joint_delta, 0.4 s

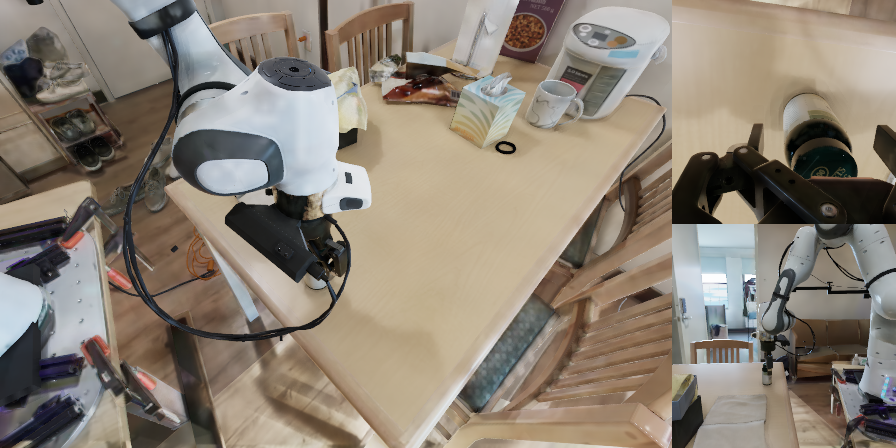R joints -12 25 -3 -137 4 162 -38, 470 -138 66, -1 0 -100, -35 94 0, 88. Camera 349 -429 562, 32 54 -78, 86 -50 0

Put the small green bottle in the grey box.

R500503501503501501500501
